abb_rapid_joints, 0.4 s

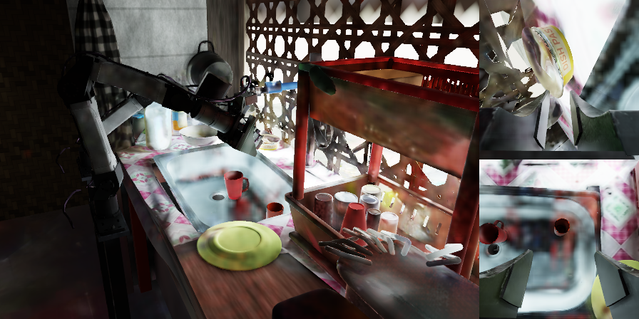R joints -20 79 58 -10 -16 -10, 395 -310 185, 86 -2 -51, -2 -100 0, 87. L joints -18 144 113 -7 -18 77, 641 90 48, 81 6 -59, -59 -3 -81, 28. Camera -86 -1213 550, 42 83 -37, 89 -45 0
T_ROB_R: MoveAbsJ [-20.0,79.5,57.6,-10.3,-16.3,-9.8], vmax, fine, tool0;
T_ROB_R: g_MoveTo 87.0;
T_ROB_L: MoveAbsJ [-18.4,144.4,113.0,-6.8,-18.2,77.4], vmax, fine, tool0;
T_ROB_L: g_MoveTo 28.0;

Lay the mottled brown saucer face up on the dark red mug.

T_ROB_L: MoveAbsJ [-18.0,145.3,113.5,-6.4,-17.3,77.5], vmax, fine, tool0;
T_ROB_L: g_MoveTo 27.2;
